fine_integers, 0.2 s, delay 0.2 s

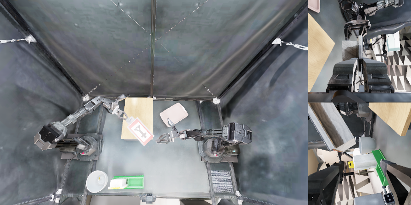R 18 -45 177, -21 97 -15, 1 -15 -99, 61. L 124 142 291, -46 -82 -33, -34 -17 92, 5. Camera -164 1 1135, 44 -2 -90, 1 -100 3
1786,-4465,17738,-17183,-1647,1704,6057,12396,14153,29116,17846,-6804,-2020,465

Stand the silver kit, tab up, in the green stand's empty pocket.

-3861,-4682,17364,-17320,-2851,2800,6150,9710,13054,31507,18128,-8425,-2038,0
